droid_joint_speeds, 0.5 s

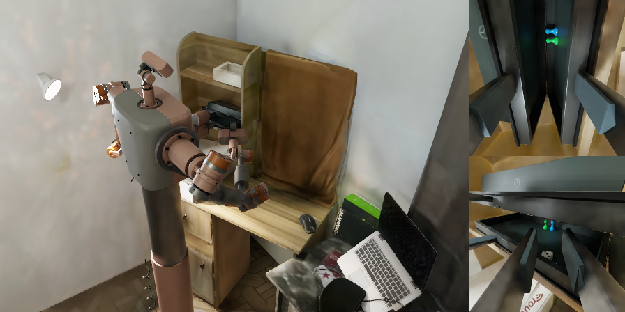R joints 141 -103 -150 -53 44 5 -8, 546 239 356, 58 81 -4, 81 -58 1, 23. L joints -84 -71 145 -121 73 77 14, 503 351 356, 95 29 -14, -14 -4 -99, 57. Camera -549 -1267 1438, 49 67 -56, 81 -59 0

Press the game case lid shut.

[-0.33, 0.28, 0.20, -0.57, -0.12, 0.23, -0.10, 0.72, 0.00, 0.00, 0.00, 0.00, 0.00, 0.00, 0.00, 0.25]
